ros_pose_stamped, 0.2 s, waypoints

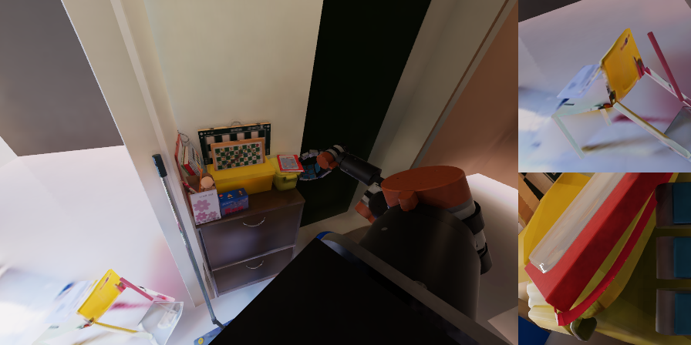R 624 -813 137, 66 76 -2, -3 6 100, 22, tips -100 -67 135, -93 -101 129, -67 -117 126, -41 -133 122. L 452 441 -158, 86 30 -40, 31 -95 -6, 144, tips -105 36 147, -157 205 127, -127 222 126, -95 235 127. Base. Head -42 34. Camera 111 -37 677, 62 -55 -56, -67 -75 0
right_pose: {position: {x: 0.6242, y: -0.8128, z: 0.1367}, orientation: {x: 0.228, y: 0.677, z: 0.647, w: 0.265}}
right_gripper: {position: 0.0222}
right_thumb: {thumb_x: -0.0997, thumb_y: -0.0673, thumb_z: 0.1347}
right_index: {index_x: -0.0925, index_y: -0.1012, index_z: 0.1295}
right_middle: {middle_x: -0.0671, middle_y: -0.1175, middle_z: 0.1259}
right_ring: {ring_x: -0.0411, ring_y: -0.1325, ring_z: 0.1215}
left_pose: {position: {x: 0.4515, y: 0.4407, z: -0.1577}, orientation: {x: -0.830, y: -0.113, z: -0.535, w: 0.111}}
left_gripper: {position: 0.1445}
left_thumb: {thumb_x: -0.1050, thumb_y: 0.0356, thumb_z: 0.1470}
left_index: {index_x: -0.1570, index_y: 0.2047, index_z: 0.1268}
left_middle: {middle_x: -0.1270, middle_y: 0.2219, middle_z: 0.1261}
left_ring: {ring_x: -0.0948, ring_y: 0.2349, ring_z: 0.1268}
base: {forward: 0.0000, left: 0.0000, turn_left: 0.000}
head: {pan: -0.734, tilt: 0.590}

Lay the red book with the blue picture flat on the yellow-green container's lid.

right_pose: {position: {x: 0.6186, y: -0.8188, z: 0.1383}, orientation: {x: 0.228, y: 0.677, z: 0.648, w: 0.265}}
right_gripper: {position: 0.0373}
right_thumb: {thumb_x: -0.0999, thumb_y: -0.0650, thumb_z: 0.1363}
right_index: {index_x: -0.0968, index_y: -0.1077, index_z: 0.1336}
right_middle: {middle_x: -0.0713, middle_y: -0.1244, middle_z: 0.1304}
right_ring: {ring_x: -0.0450, ring_y: -0.1394, ring_z: 0.1262}
left_pose: {position: {x: 0.4514, y: 0.4407, z: -0.1575}, orientation: {x: -0.830, y: -0.113, z: -0.534, w: 0.111}}
left_thumb: {thumb_x: -0.1046, thumb_y: 0.0354, thumb_z: 0.1470}
left_middle: {middle_x: -0.1269, middle_y: 0.2216, middle_z: 0.1263}
